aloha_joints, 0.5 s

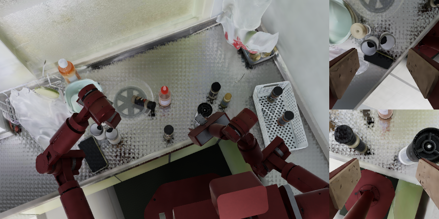R joints 144 -113 -112 -95 0 123 6, 371 -33 172, 38 19 -91, 44 -90 0, 62. L joints 2 75 -37 -84 -77 123 -17, 452 307 256, 0 -1 -100, -71 -70 0, 53. Camera 66 167 1497, 29 -6 -96, -22 -98 0
[0.035, 1.313, -0.637, -1.458, -1.337, 2.140, -0.299, 0.72, 2.520, -1.979, -1.960, -1.655, -0.008, 2.138, 0.105, 0.84]

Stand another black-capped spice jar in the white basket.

[0.035, 1.313, -0.637, -1.458, -1.337, 2.141, -0.299, 0.70, 2.675, -2.021, -2.124, -1.345, 0.234, 1.931, 0.183, 0.84]
